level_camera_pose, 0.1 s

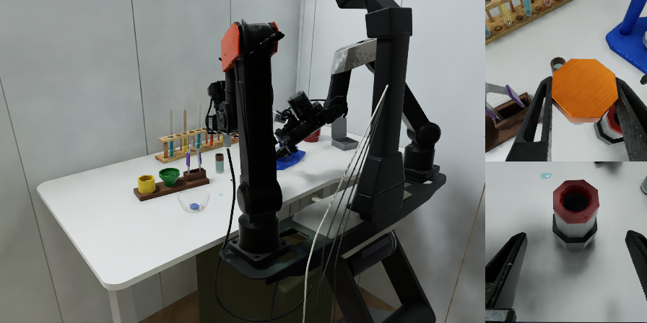R 70 406 1020, -82 53 -21, -25 -1 97, 77. L -43 311 995, -6 35 94, 100 0 6, 42. Camera 501, 0 39 92, 100 0 0
R518601505418553479475499597077 L489578499494535594600500506042

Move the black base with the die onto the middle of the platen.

R517602505418554479475500597078 L489578499494535594600500506030
